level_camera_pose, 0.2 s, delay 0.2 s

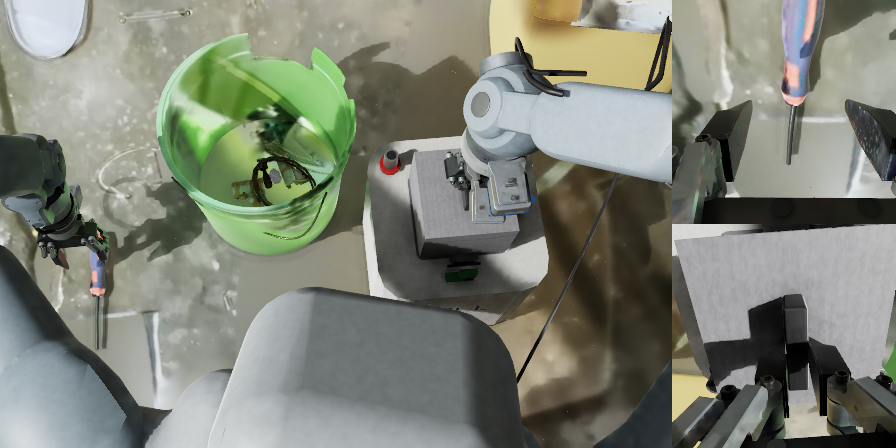R 184 1093 427, -1 99 11, -100 0 -9, 14. L -422 1362 395, 2 98 -19, 99 1 13, 61. Camera 1450, 0 95 32, 100 0 0
R546773357499599511400500491014 L395841349502598481599501513061

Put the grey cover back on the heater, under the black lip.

R546774357499599511400500491000 L395841349501598481599501513062
